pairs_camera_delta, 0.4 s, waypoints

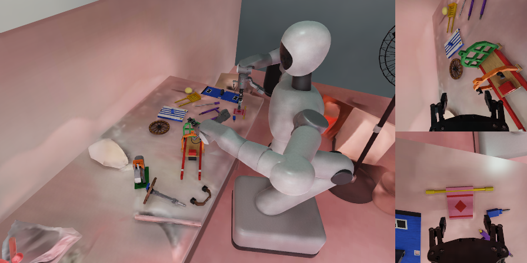R 281 -180 1631, 1 75 66, -23 64 -73, 69. L -16 -19 1192, -26 -10 96, 54 81 24, 70. Camera 1016, 0 -75 -66

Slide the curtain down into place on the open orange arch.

R: position x=+6 y=+0 z=+8 rotation rx=+0.4 ry=+1.2 rz=-0.2 grip=+1 | L: position x=-2 y=-1 z=-11 rotation rx=+11.4 ry=+0.0 rz=-6.4 grip=+1
